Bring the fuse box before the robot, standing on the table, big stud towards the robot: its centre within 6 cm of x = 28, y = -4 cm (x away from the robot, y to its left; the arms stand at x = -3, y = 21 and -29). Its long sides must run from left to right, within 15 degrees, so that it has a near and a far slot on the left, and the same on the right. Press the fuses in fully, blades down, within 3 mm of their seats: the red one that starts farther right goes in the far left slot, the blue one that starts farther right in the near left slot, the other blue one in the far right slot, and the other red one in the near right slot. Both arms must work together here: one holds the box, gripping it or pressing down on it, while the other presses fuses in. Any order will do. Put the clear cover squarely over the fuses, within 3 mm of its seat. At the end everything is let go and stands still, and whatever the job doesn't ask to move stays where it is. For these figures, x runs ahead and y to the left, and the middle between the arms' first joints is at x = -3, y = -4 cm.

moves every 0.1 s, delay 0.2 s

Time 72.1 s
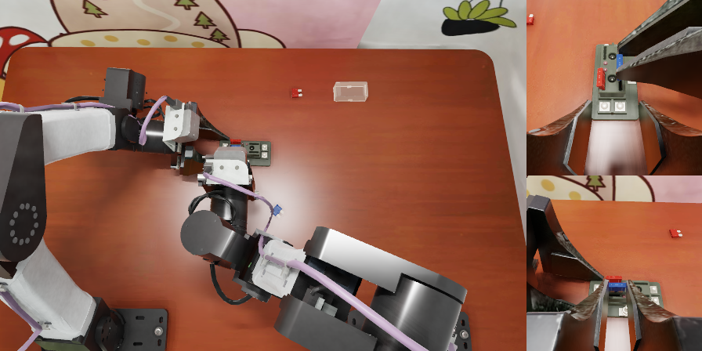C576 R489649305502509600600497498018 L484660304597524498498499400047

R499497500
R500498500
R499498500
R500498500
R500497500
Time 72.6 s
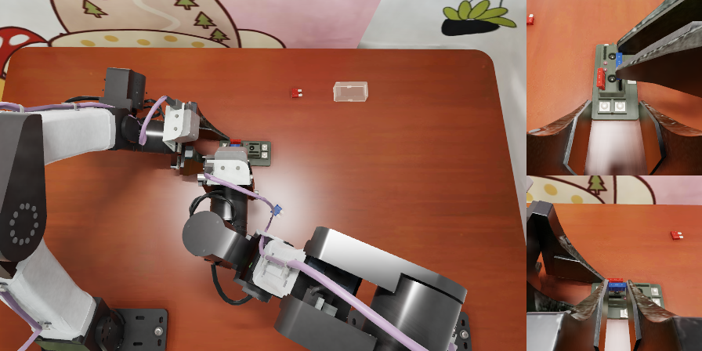C576 R489649305501508600600498499018 L484660304597524498498499400047

R500497500
hold
hold
hold
hold
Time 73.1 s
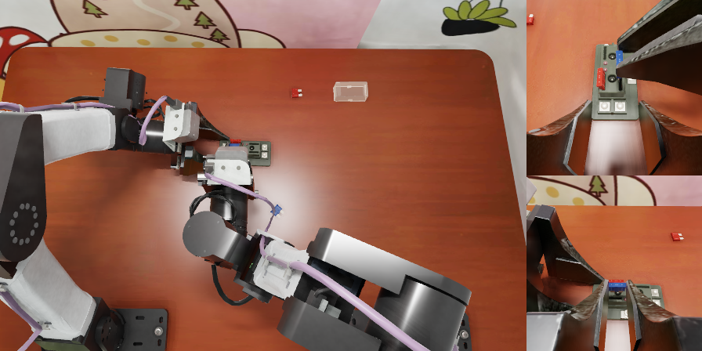C576 R488648305501508600600499499018 L484660304597524498498499400047

R499503500
R499505499
R499508499
R499510499
R499510499
R500511499
R500512499
R501512499498501497490
R501513499498501497490
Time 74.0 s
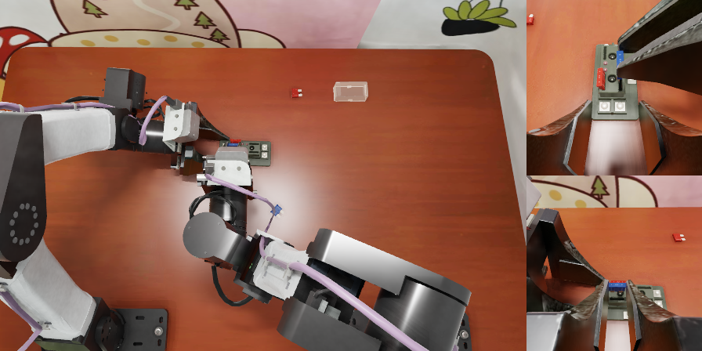C576 R488647305500507600600501500018 L484660304597524498498499400047

R501513499498501497490
R501512500498501497490
R501509500
R500504500
hold
hold
